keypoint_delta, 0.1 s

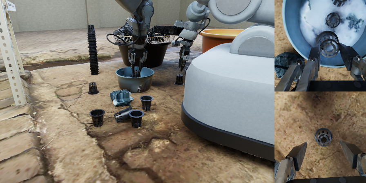R 238 308 1072, -18 98 1, 5 0 100, 65. L -5 296 966, -8 98 16, 89 0 46, 35. Camera 402, 0 39 92, 100 0 0

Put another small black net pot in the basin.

R500519502499501496500501505 L502521497490500494509500504
